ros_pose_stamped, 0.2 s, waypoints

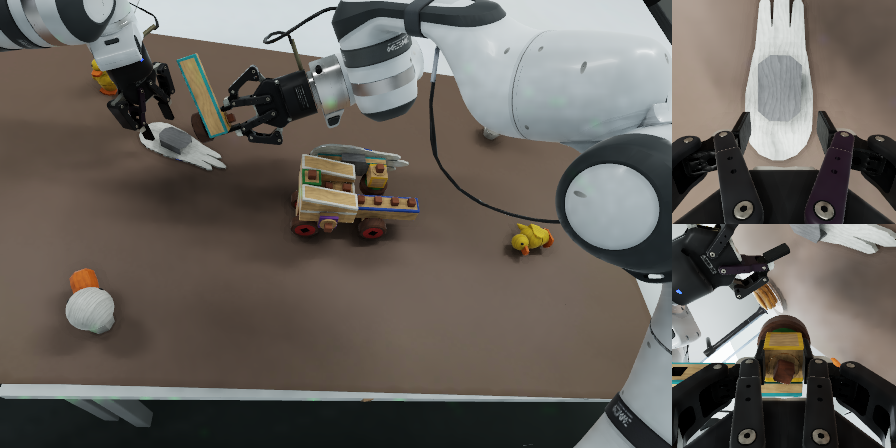R 552 105 146, -22 91 -35, -49 -41 -77, 32. L 622 238 42, -13 -24 -96, -92 40 2, 62. Camera 8 11 714, 52 -15 -84, -2 -99 16
right_pose: {position: {x: 0.5521, y: 0.1052, z: 0.1464}, orientation: {x: -0.807, y: 0.152, z: 0.236, w: 0.520}}
right_gripper: {position: 0.0317}
left_pose: {position: {x: 0.6218, y: 0.2379, z: 0.0423}, orientation: {x: 0.543, y: -0.828, z: 0.066, w: 0.124}}
left_gripper: {position: 0.0623}

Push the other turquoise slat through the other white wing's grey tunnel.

right_pose: {position: {x: 0.5518, y: 0.1051, z: 0.1465}, orientation: {x: -0.807, y: 0.152, z: 0.236, w: 0.519}}
right_gripper: {position: 0.0001}
left_pose: {position: {x: 0.6238, y: 0.2334, z: 0.0352}, orientation: {x: 0.532, y: -0.836, z: 0.069, w: 0.113}}
left_gripper: {position: 0.0622}
